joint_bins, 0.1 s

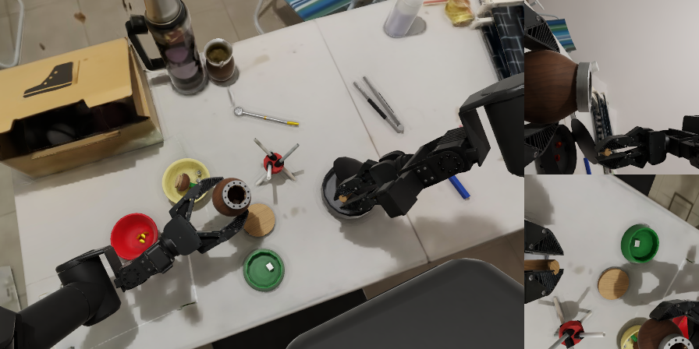R joints 42 -121 -5 -135 -30 4 14, 287 -151 156, 7 52 -85, 92 30 26, 17. L joints 122 133 58 -73 30 -65 12, 363 53 160, 34 -94 4, -89 -33 -30, 80. Camera 166 63 862, 30 -10 -95, -32 -95 0

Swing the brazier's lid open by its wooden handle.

126 135 132 144 124 105 143 27 128 128 128 128 128 128 128 91
